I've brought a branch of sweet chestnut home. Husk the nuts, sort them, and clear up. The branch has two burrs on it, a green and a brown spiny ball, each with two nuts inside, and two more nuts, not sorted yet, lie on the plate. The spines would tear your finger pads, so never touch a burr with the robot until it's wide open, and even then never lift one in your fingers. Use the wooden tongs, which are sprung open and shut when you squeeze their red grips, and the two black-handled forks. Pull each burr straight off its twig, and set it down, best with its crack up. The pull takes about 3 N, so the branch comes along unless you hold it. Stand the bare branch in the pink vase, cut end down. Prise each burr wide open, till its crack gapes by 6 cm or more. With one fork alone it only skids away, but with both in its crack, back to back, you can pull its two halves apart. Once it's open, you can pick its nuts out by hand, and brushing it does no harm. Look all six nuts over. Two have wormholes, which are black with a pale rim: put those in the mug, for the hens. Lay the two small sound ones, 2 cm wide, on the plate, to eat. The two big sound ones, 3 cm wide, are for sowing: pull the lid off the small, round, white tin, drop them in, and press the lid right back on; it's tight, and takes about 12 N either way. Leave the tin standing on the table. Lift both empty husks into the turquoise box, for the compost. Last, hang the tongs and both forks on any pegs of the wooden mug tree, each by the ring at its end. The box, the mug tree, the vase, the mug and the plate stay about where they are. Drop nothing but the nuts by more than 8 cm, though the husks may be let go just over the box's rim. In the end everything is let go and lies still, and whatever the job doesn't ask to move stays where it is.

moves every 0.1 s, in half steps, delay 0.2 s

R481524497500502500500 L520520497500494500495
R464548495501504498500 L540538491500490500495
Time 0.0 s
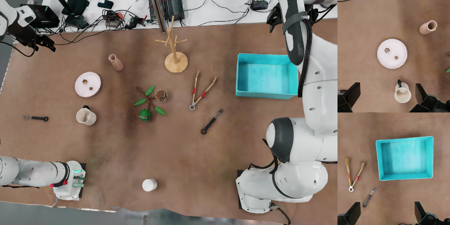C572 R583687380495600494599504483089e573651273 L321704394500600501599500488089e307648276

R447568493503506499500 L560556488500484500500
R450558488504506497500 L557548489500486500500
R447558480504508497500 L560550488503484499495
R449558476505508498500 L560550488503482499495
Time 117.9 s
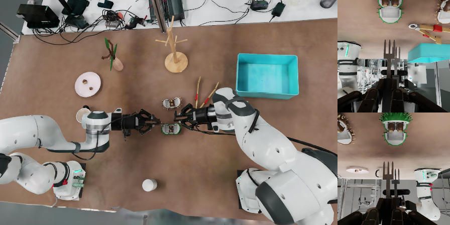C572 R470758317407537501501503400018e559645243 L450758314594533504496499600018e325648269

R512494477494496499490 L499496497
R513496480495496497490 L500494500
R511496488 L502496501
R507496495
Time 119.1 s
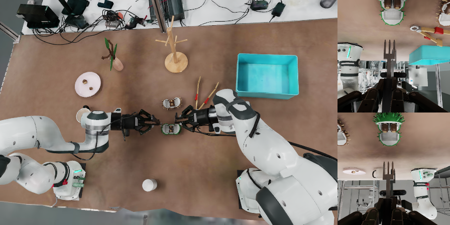C572 R471757314407538498502500400018e559645239 L449758313593536503497500600018e325648268

hold
hold
hold
hold
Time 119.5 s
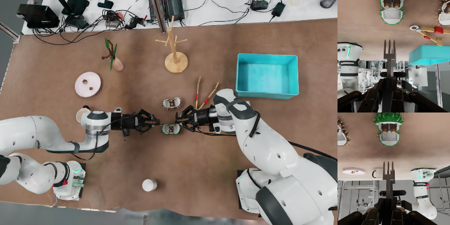C572 R471757315407538498503500400018e559645240 L450757313593536503497500600018e325648268

R507522499493492487490 L490518484497512510490
R512546499485484477490 L481536468494526520490
R515566506479478467490 L473548457491534527490
R511578514477476461490 L470554453489536530490
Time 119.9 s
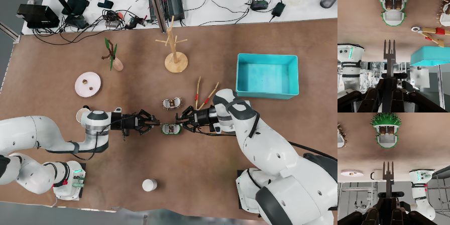C572 R472759313409540494505498400018e559645240 L449758312592538499501500600018e325648268

R505586521475476460490 L467558454490536533490
R502590523474476462490 L466562456490534533490
R502590526474478462490 L463566463491532536490
R503590529477478461490 L458570467492532537490
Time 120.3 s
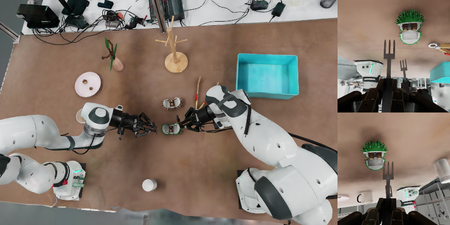C572 R478769310423559475518482403018e559645249 L442766304581554478522506597018e325648269

R507586530482480461490 L452572475493530539490
R510584530484482460490 L448574482495528540490
R512580529490482459490 L443574489499524542490
R516576526492482458490 L441572492500522543490
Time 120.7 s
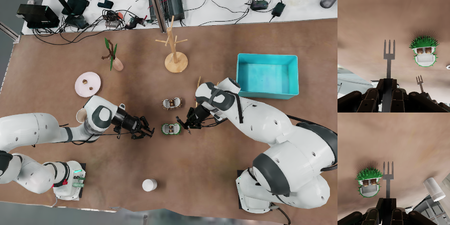C572 R483779311440569461523468408018e559647261 L436774300565568466535513593018e326649271

R522572527497484458490 L438570498502522544490
R527570530500486457490 L436566501504520545490
R534568531505486455490 L433562508508518545490
R538566531508486454490 L431560512508518545490
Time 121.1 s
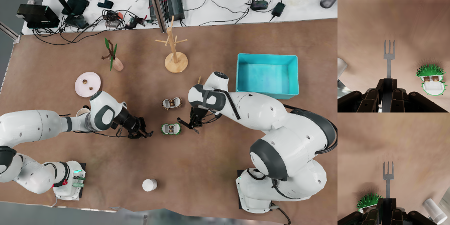C572 R490787313463580453522458412018e559650270 L426783301543582463542518589018e327650274

R539560529511486456490 L427554519512516547490
R537554528515486458490 L425550524512514547490
R535548527518486460490 L422546530515514546490
R534542526522484462490 L422542534517514547490
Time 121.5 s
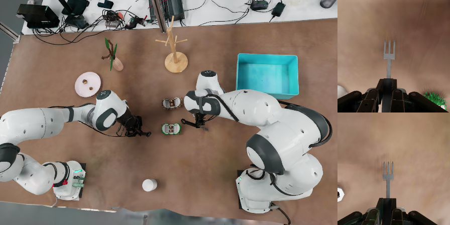C572 R499794316489589455517457411018e557652273 L416791306520593469545519587018e329651276

R532536525525484464490 L423536541519512546490
R530530524527484465490 L427532546522510545490
R529522522531484466490 L428526553525510542490
R529516517533484470490 L430520558527510543490
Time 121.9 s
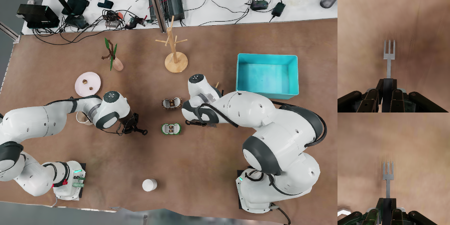C572 R509797320516593468513466407018e554652273 L405795315496599484546516587018e331652277

R529508513537484472490 L431516564530508542490
R532502507539482473490 L433512569533508541490
R529500504538482474490 L437514566532508539490
R526502502536482478490 L439518563531506536490
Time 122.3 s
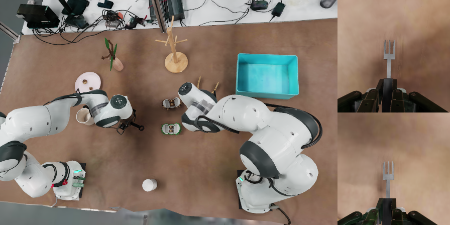C572 R515798324536592487513481403018e552652270 L397796326479598504549507587018e333653277

R521514499529484483490 L445528550524504532490
R517526497522484487490 L450536544518504530490
R510542494513486493490 L458546530512502524490
R500550491506488496490 L465552520508500520490
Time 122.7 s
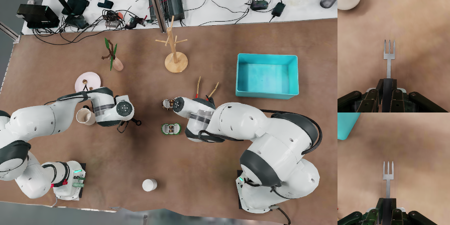C572 R520797326549587507517498402018e551651267 L391797336468593520552499585018e336655278

R494554490500490500490 L470548510504498518490
R488558489496492503490 L475544505502498514490
R483558489494492504490 L479538502501500512490
R483556489492492503490 L479534501499500511490
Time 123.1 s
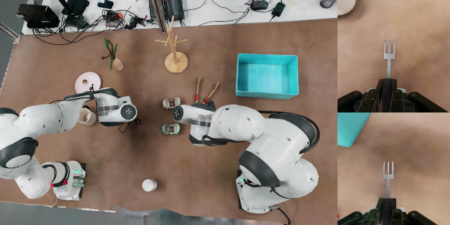C572 R523799326551585514519504402018e550651267 L389803338464590524552498585018e340658281

R483554489492492503490 L479534501500500509490
R480554490491494504490 L481534502500500509490
R480552492491494504490 L482536500498500508490
R480548492491492504490e466520523 L482532500498500508490
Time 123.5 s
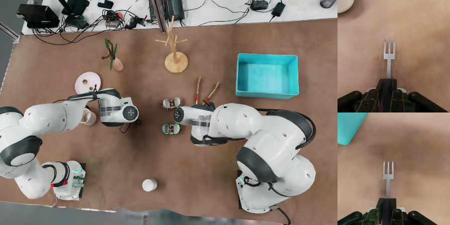C572 R523803326552585514519504402018e548652270 L389806338463590524552498585018e341659282

R479542494492492503490e468518519 L482526500498500508490
R477536493492492503490 L482520500500500509490
R477532493492492503490 L482516500501500507490
R477532493491494504490 L482516500501500507490
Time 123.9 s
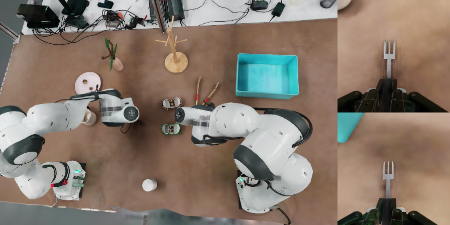C572 R524805325552585514519504402018e547653271 L389808338463590524552499585018e342660283

R479532494491494504490 L480516499499500506490
R479532494491494504490 L480516499498498508490
R480530492492494503490 L478516500498498508490
R480530492492494503490 L479516498498500508490
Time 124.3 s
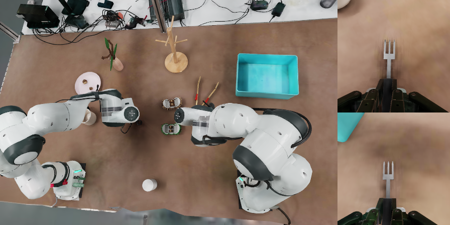C572 R523805325551585514519504402018e547653271 L389808339463590525552498585018e343660283

R480530492492494503490 L479516498498500508490
R480530492492494503490 L479516498498500508490
R480530492492494503490 L479516498498500508490
R483528494492494503490 L479516498498500508490
R484524496492494503490 L481514497498500508490
R486522497492494503490 L487508495499500506490
R486520497492494503490 L493502496
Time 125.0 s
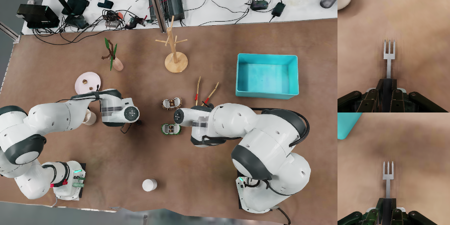C572 R522806325551585514520504402018e546654271 L388809339462589524552499585018e343661284

R487520495492494503490 L496498500
R487520495492494503490 L496496500
R487520495492494503490 L496496500
R487520495492494503490 L496496500
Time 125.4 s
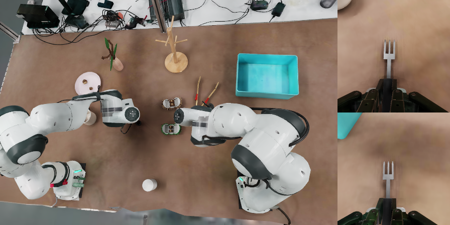C572 R522806325551585514520504402018e546654271 L387810338461589524552500585018e344661284

R487520495492494503490 L496496500
R488518496493496501490 L496496500
R493514496495496502490 L496496500
R495508497 L496496500
R496502498 L496496500
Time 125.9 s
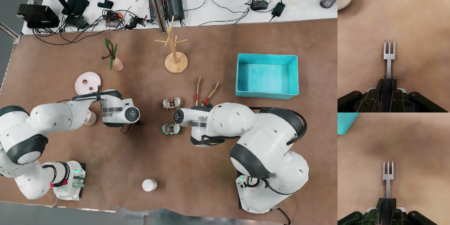C572 R521808325550586513522502402018e545655272 L387810338461589524552500585018e344661284

hold
hold
hold
hold
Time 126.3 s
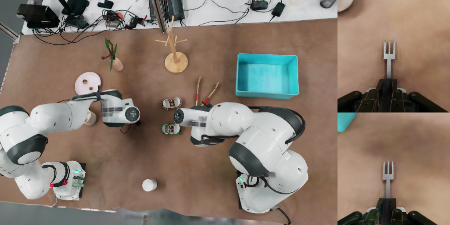C572 R521809325550586513522502403018e544655273 L387810338460588524552500585018e344661284

hold
hold
hold
hold
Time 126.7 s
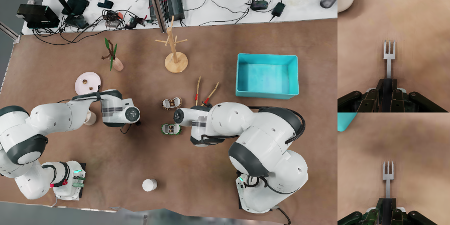C572 R521809325550586513523501403018e544655273 L387810338459588524552500585018e344661284

hold
hold
R500498500500502500527 L501498498498500499527
R500498500500500500527 L501498498498500499527
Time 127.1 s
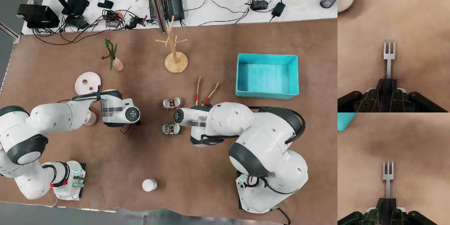C572 R521809325549586512523501403018e544655273 L387810338459588524552500585018e344661284

R500498500500500500526 L501500498498500499526
R503498499500500500517 L501500498498500499517
R503498499500500500507 L499500497498500499508
hold
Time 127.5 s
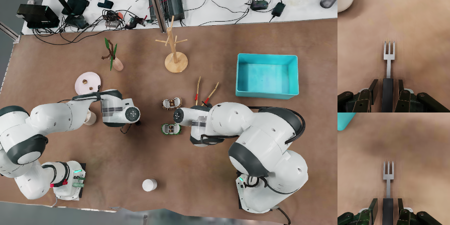C572 R520809325549586512522501403041e544655273 L387810338460588524552500585041e344661284

hold
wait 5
R501478498 L499478497
R501456498 L501456498
R498440495500498500500 L502434492499500497500
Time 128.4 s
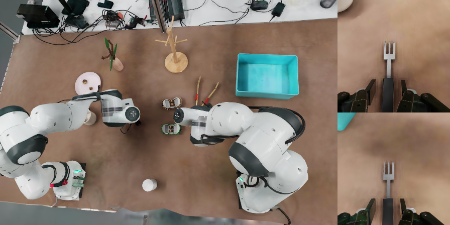C572 R520809325549586512522501403044e545654272 L387809338460588524552501585044e344661283

R497430487499494497500 L504418484496502494500
R490434470497486496500 L508414463490504488508
R482444457496480495500 L508414446487506482508
R483456453496480495500 L501428445487506482505
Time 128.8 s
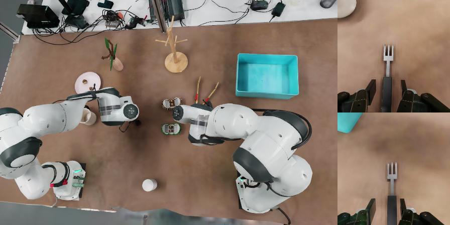C572 R518802326547587512524500403044e547652268 L389802338462590522552501585046e340658280

R480466447493476496506 L500432439486506479508
R475472444493474496506 L504436435483506476508
R471474442490470497500 L511434429482508473506
R481480454495478497500 L508452450490506477500
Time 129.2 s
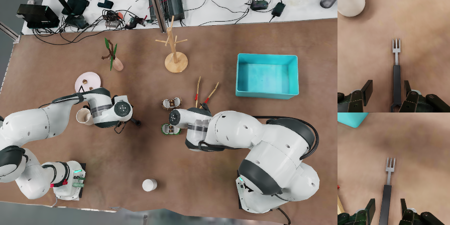C572 R512797319544588515537497407050e549649261 L392789329471595514555504584061e331651272

R478480455495476497500 L508450450490506477508
R476480454493474496500 L512450446487506473508
R467478447492470498500 L518444439484508469505
R477482457494478499500 L511456456490506475500
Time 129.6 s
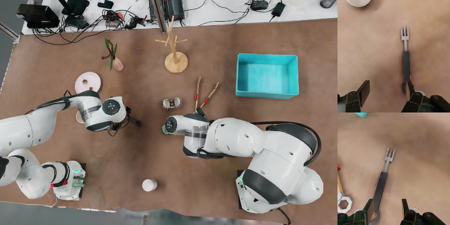C572 R507795314542589517547495412050e550648258 L394781321481598507557505582066e323647265

R475480453494476499505 L510456454490506475508
R471480451494472499505 L515456445487506473509
R466480449493470501500 L518456439485508472507
R457478440491466500500 L520458430484508469508
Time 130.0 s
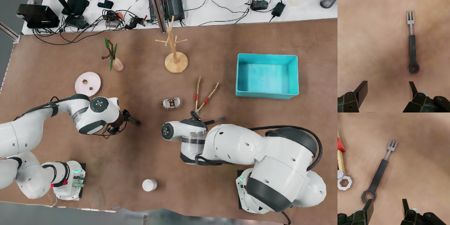C572 R500792307538591519560491421056e550647253 L397773312495600497561505579078e315645257

R452476435490462502500 L521462423481508468508
R459480443492466503500 L516472434483506471509
R458478442492466503506 L514482433482506470505
R454480440492462503506 L516490430480508469500
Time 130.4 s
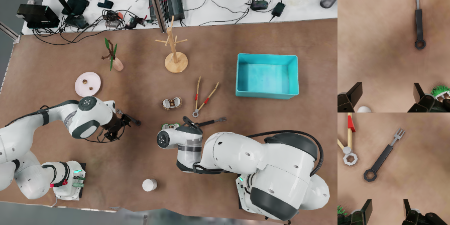C572 R493790299534592520572488432055e551647250 L402767302509599486564505577085e309644252

R461484449492468503505 L512498441483506476500
R454482445492466503500 L516510438481506475500
R449480442489464503500 L520520434479506471500
R456482450492468503500 L517522446483504476500
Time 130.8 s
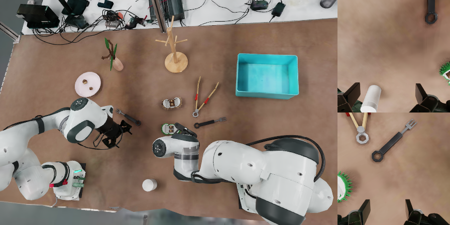C572 R485787291528594521583487446062e552646246 L405764290522594473568505573089e304644249

R450480449492468503506 L516536447483504476500
R446480448492466503506 L519546445481504475500
R449482451492468503500 L519552449482504477500
R447482450492468503500 L518566451483504480500
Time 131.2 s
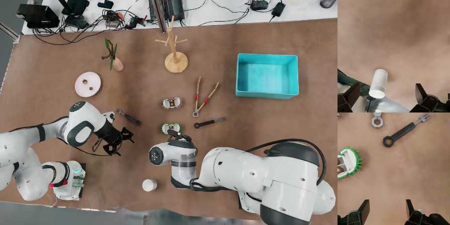C572 R478784283523595520592486463066e553646243 L409766279534585460571504570089e304644250

R446482448490468502500 L520574452483504480500
R446482448490468502500 L520578452482504482500
R444482447490466502506 L520584447481506481500
R442482446490466502506 L520584443478508482500
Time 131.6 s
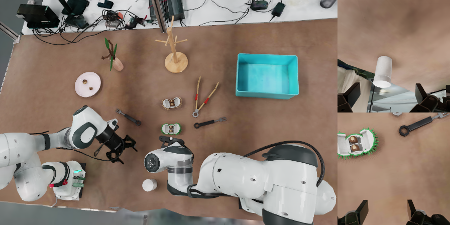C572 R471782275517597519597487480068e553646242 L412771269544574449574502567089e309644254

R442484446490468502500 L520580443476508481500
R442486443490466502500 L525580443478508482500
R441488440488466501500 L533580445480506483500
R442492443488468501500 L535576446482506486500
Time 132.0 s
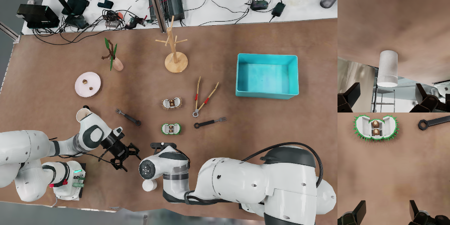C572 R463778268512598517599488498074e553646241 L415780258551561439576500565089e321646260

R438492441487466500506 L541576442486506493500
R434494439487466500506 L547576439490504497500
R438496441487468500500 L546570441494504499500
R435494438487466500500 L533554458
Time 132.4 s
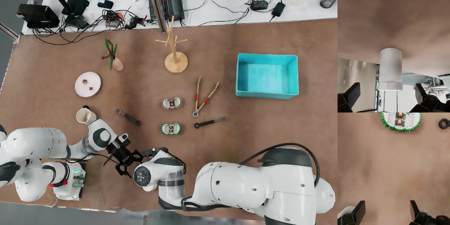C572 R455775260507599515598491517078e551646240 L419788250555551433578499563089e334650265

R431494433485462499500 L516540477
R440496442487468498500 L507528495
R437494439487468498506 L502522501
R434494435486466497506 L497518501
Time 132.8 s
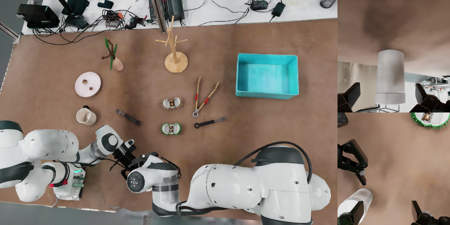C572 R445772250501600510593495537080e548647242 L424794243554549431579499562089e342654267

R444496442486470497500 L496518500
R448508444487472495500 L496518500
R456518450488474496500 L496518500
R463522458489480495500 L496518500
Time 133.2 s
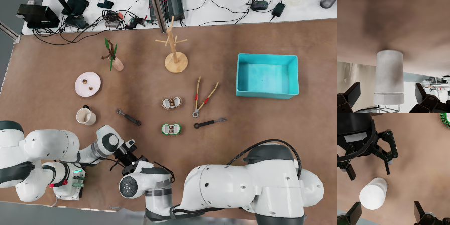C572 R437770242498600505585499553087e544648243 L425794244554549431579499562089e343655267

R471532469492486494500 L496518500
R479538480494492495500 L497514501
R482540486497496496500 L501510503
R485538490 L501506503
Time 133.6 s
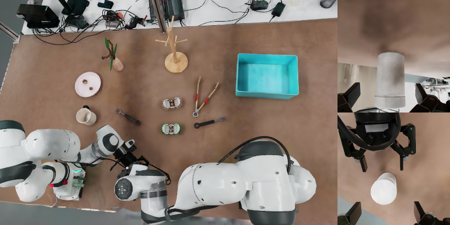C572 R433772238498600501580501560087e540650245 L424795243554549431579500562089e344655267

R485534494 L501504503
R484530496501498498500
R486530497
R486530497
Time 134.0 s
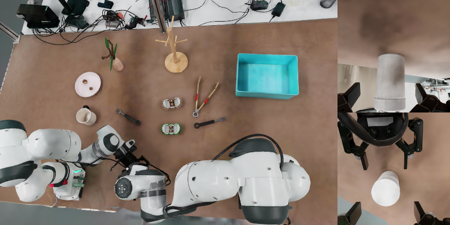C572 R433777237499600499579501561087e537651247 L424796243553549431579501562089e344656268

R485526499
R487520500
R487516500
R487512503
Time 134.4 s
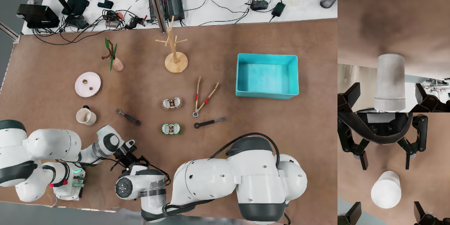C572 R433779236500600498579502562087e535652248 L424796243554549431579501562089e344656268

R487510503
R487510503
R487510503
R487510503
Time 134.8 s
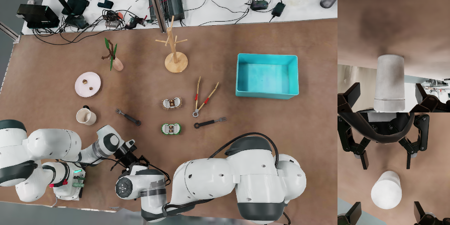C572 R433779236499600498578502562087e535652249 L424796244554549431579500562089e344656268

R489510499
R492508498
R497504496
hold
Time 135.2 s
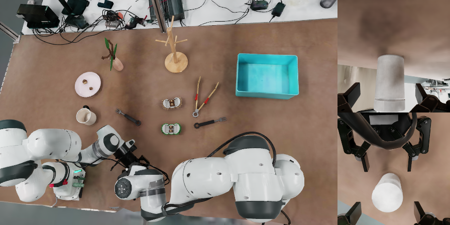C572 R431781236499600499578501562087e533653249 L424796244553549431579500562089e344656268

hold
hold
hold
hold
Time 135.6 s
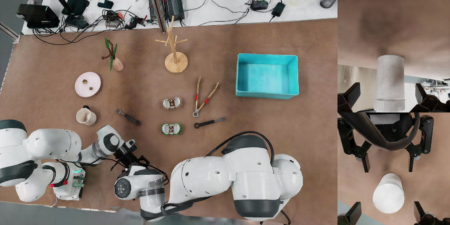C572 R431781236500600499579501562087e533653250 L424796244553549431579500562089e344656268

hold
hold
hold
hold
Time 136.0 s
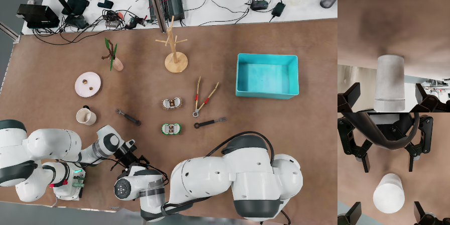C572 R431781236499600499579501561087e533653250 L424796244553549431579500562089e344656268

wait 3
R501508503 L507506490
R500518504 L514512482
R500526504 L521518472
R498534504 L525524468
R496528503 L521522477
R495528502 L520522479
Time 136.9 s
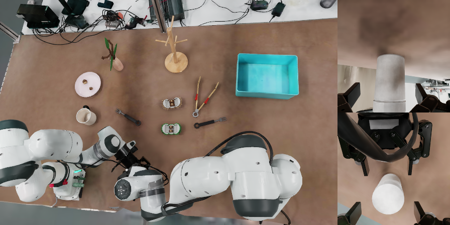C572 R431782236500600500579500561087e532654250 L426797241553549431579501562089e346657268

R490526502 L519520481
R487524503 L519518481
R487520503 L514514485
R487520503 L513514484
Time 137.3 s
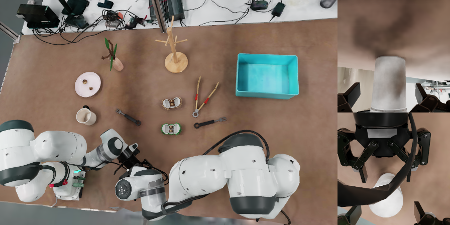C572 R432785236502600500579498561087e530655251 L428800238553549431579501562089e349659268

R487520503 L512514486
R487520503 L513514484
R488522501 L514514485
R488520501 L512514486
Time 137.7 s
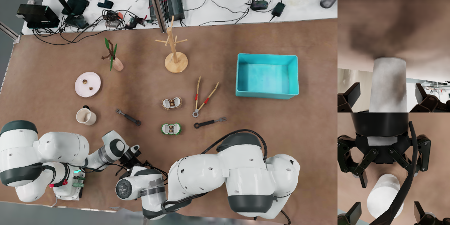C572 R432787236502600500579498561087e529655252 L430801236553549431579501562089e350660268

R488516501 L510510489
R488514501 L506508492
R488510501 L505506496
R488510501 L504504497
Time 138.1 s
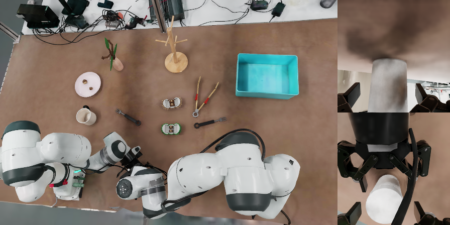C572 R432788237502600500579499561087e528656253 L431802235553549431579501561089e352661268

R488508501 L504504497
R488508501 L504504497
R488508501 L504504497
R488508501 L502504496
R488508501 L500502500
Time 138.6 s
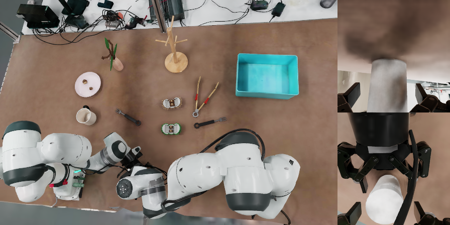C572 R432789237502600500579499561087e528656253 L431802235553549431579501562089e352661268

R493508501
R496506498
R498504499
hold
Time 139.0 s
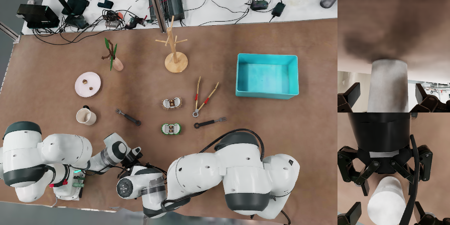C572 R431789237500600500579500561087e528656253 L431803234553549431579501561089e353661267

hold
hold
hold
hold
hold
